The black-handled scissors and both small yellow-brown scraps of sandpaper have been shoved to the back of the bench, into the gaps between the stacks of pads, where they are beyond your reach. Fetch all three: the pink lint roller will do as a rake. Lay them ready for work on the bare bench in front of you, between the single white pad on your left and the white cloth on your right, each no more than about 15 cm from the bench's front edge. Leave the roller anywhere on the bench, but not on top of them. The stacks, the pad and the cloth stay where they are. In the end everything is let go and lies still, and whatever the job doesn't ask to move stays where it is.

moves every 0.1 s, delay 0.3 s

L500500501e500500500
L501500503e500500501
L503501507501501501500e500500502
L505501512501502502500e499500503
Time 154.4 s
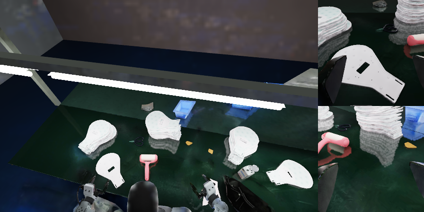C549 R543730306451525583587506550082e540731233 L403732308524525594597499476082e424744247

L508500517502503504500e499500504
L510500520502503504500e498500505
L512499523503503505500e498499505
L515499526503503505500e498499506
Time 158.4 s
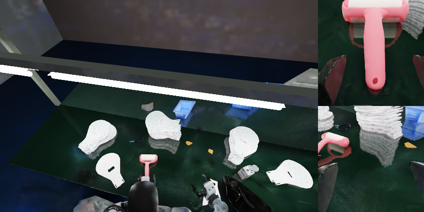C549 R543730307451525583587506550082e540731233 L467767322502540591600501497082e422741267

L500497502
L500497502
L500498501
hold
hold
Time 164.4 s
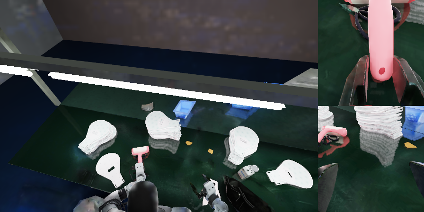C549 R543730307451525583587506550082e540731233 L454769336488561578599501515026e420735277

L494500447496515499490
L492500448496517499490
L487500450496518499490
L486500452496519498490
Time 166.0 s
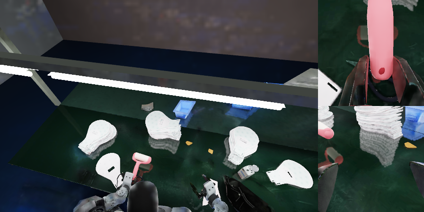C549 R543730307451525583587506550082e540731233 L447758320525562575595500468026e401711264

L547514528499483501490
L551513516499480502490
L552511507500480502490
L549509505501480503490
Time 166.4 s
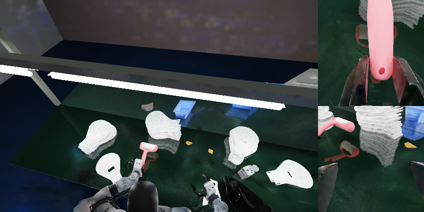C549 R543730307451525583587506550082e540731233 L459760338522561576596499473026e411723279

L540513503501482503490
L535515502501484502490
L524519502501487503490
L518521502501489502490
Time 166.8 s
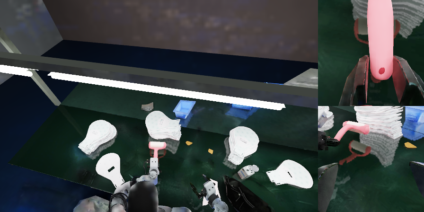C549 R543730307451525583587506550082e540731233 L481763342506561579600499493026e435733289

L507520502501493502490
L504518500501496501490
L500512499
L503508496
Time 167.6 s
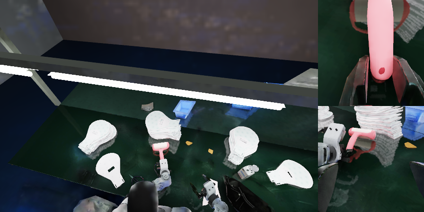C549 R543730307451525583587506550082e540731233 L493771343488558581599501513026e458734286

L503503497
L501502498
hold
hold
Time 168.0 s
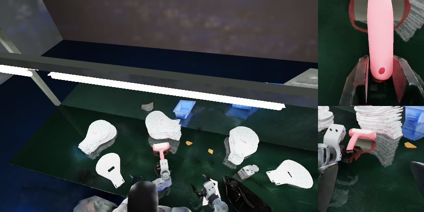C549 R543730307451525583587506550082e540731233 L494772343489559580599501513026e458734286

hold
L500500499499500500535
L500500499499500500535
L499500499499500500528
L499501500499500500508
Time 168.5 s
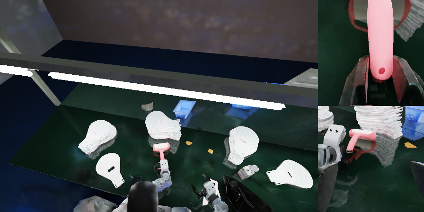C549 R543730307451525583587506550082e540731233 L494772342489559580599501512028e459734286

L498487500
L496474501
L483456505501500500500
L470448507
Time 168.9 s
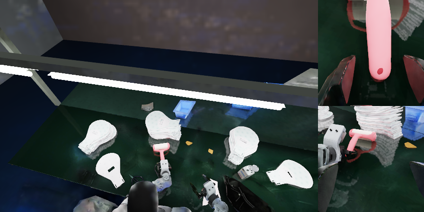C549 R543730307451525583587506550082e540731233 L494771342490559580599501512059e457734286

L449462512501500499500
L440479514502502498500
L432493517502501498500
L433496518503502498500
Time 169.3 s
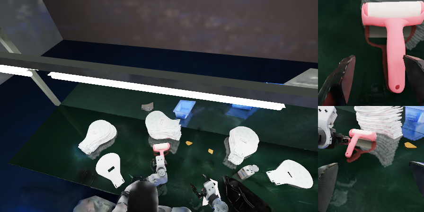C549 R543730307451525583587506550082e540731233 L485758345488557581599503513059e447732290

L441497517503502497500
L448498516503501497500
L461497513503501497500
L467498511
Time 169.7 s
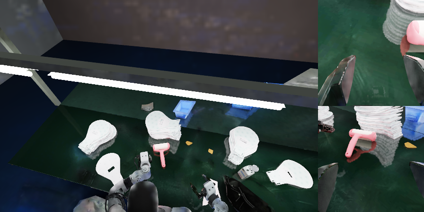C549 R543730307451525583587506550082e540731233 L462756350487556582599504513059e429730289

L481498508
L489497505
L494496503
L495496503
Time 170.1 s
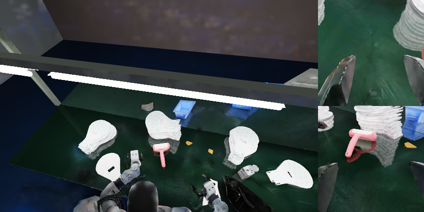C549 R543730307451525583587506550082e540731233 L446756354490554584599501511059e418727284

L495496503
L495496502
L496497502
L498498501
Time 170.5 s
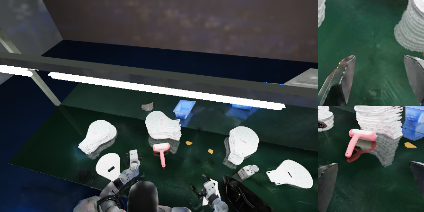C549 R543730307451525583587506550082e540731233 L445756355490554584599501511059e418726284

hold
hold
R500501501e500500500
R500503505500502501500e500502502
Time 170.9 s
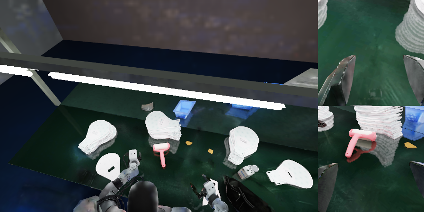C549 R543730307451525583587506550082e540731233 L444756355490554584599500512059e418726284

R500506510500503503500e499504504
R500510515500505504500e499506507
R500514520499507505500e498507508
R498518524499508506500e497508510
R495521528498508506500e497509512
R492525531498509506500e496510514
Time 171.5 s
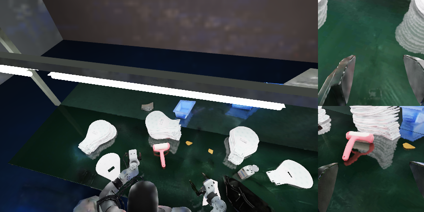C549 R543732310454523586589508546082e539732235 L444756355490554584599500512059e418726284

R488528532497509506500e495511515
R483530533496509506500e494511517
R477531533494508505500e494511518
R472531532494507503500e493510519
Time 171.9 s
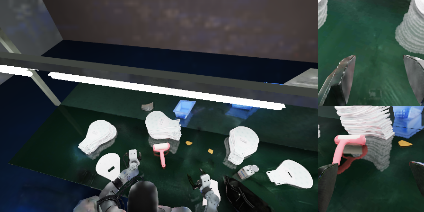C549 R541739320462521590592516535082e538735239 L444756355490553584599500512059e418726284

R467531530493507501500e492510520
R463530527493506500500e491509520
R458528524493505498500e491508520
R456526520494503496500e491507520
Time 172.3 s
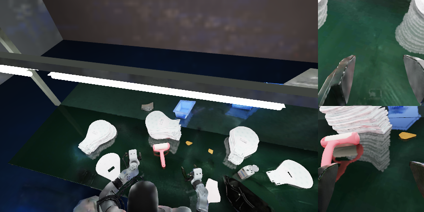C549 R535750332471525592595523523082e536739246 L444756355490553584599500512059e418726284

R455521517495502495500e490506520
R455517513496502493500e490505519
R456513510497501492500e490504519
R457509506499500491500e490503517
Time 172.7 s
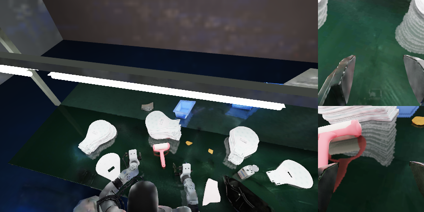C549 R522760340479534592596523514082e533742253 L444756355490553584599500512059e418726284

R460506504500500491500e490503516
R464502502501500491500e491502515
R468499501502499491500e492501514
R472497500503499492500e493501512
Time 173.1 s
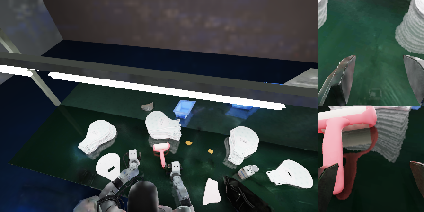C549 R508765343485540590599514510082e530743259 L444756355490553584599500512059e418726284

R476496500503499494500e493501510
R480495500503499495500e494501508
R485494501503498497500e496500506
R490493501503498499500e498500504
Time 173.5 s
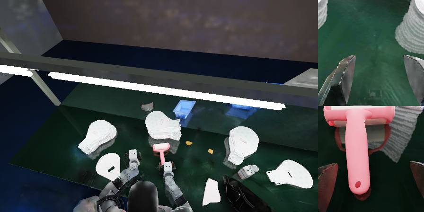C549 R499767343490541591600504509082e528744263 L444756355490553584599500512059e418726284

R492493502503498500500
R493493502503499500500
R494493502
R494493503503498500500
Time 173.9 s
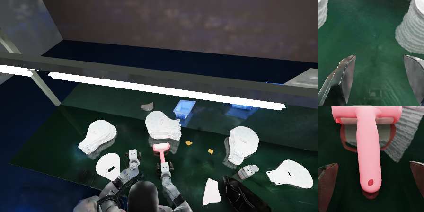C549 R497767343492541591600500509082e527744264 L444756355490553584599500512059e418726284

R495494502
R496496501
R498497501
R499498501
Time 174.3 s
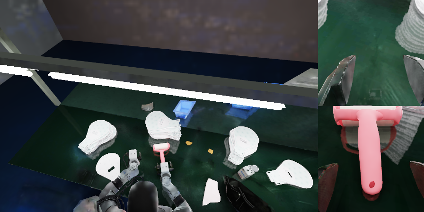C549 R496767343492540591600499509082e527744264 L444756355490553584599500512059e418726284

R499499500
hold
hold
hold
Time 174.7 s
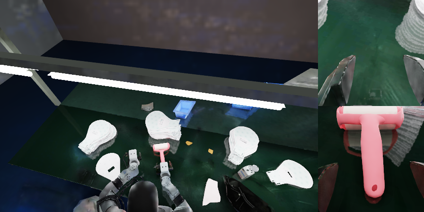C549 R495765344491539592599499510082e526744265 L444756355490553584599500512059e418726284

R500514500499500500460
R499527501499499500460
R501524500500499500460
R501512500500499499460
R500503500500500500465
